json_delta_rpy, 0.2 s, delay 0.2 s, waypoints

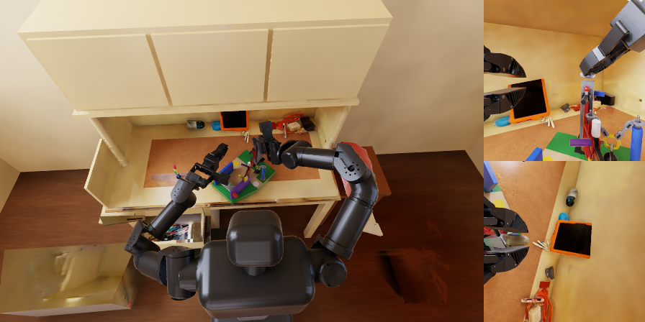R 633 -70 237, 77 25 -58, 31 -95 1, 22. L 605 94 222, 84 -52 -14, -12 8 -99, 16. Camera -165 36 1249, 55 -2 -83, -5 -100 -1

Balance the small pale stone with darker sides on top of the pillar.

{"right": {"position": {"x": -0.4, "y": -0.9, "z": -12.8}, "rotation": {"roll": -0.3, "pitch": 0.3, "yaw": -0.3}, "grip": 0.00}, "left": {"position": {"x": -0.1, "y": 0.2, "z": -0.6}, "rotation": {"roll": -0.1, "pitch": 0.2, "yaw": 0.0}, "grip": 0.19}}
